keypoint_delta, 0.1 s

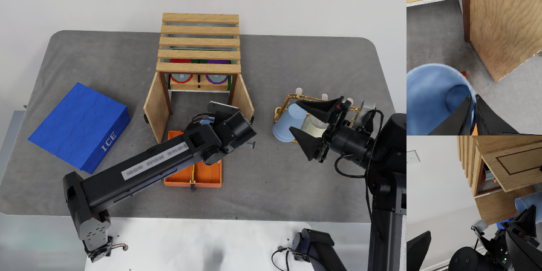R 208 494 258, -71 27 65, 6 94 -33, 75. L 62 664 298, 17 82 55, 96 -2 -26, 4. Camera 855, 1 92 40, 100 -1 0

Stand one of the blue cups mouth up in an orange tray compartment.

R500500500500496501500504498 L502510507480505501488502499
